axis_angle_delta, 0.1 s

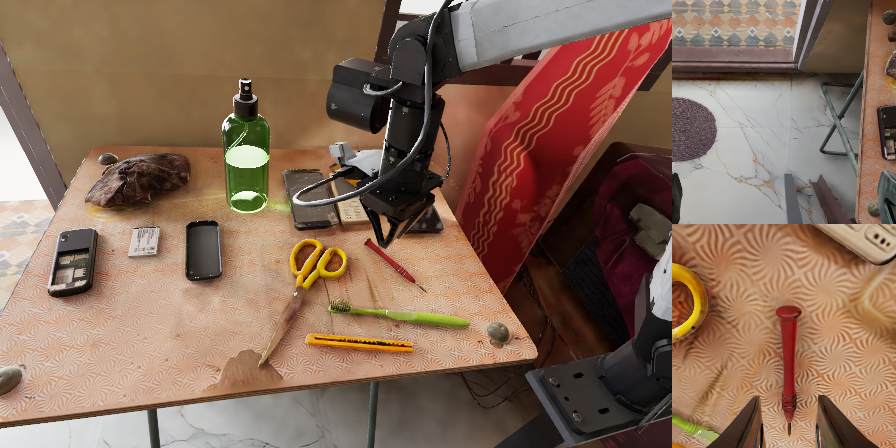R 240 -178 54, -7 -6 -100, 49 -87 1, 28. L 272 446 309, 46 0 -89, 2 -100 1, 98. Camera -84 33 402, 68 -27 -68, -24 -96 14

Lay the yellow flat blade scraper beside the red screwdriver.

right position: 2.9 -1.7 3.1; rotation: 0.79 -0.61 -0.02 1.9; gripper: 3.1
left gripper: 9.8
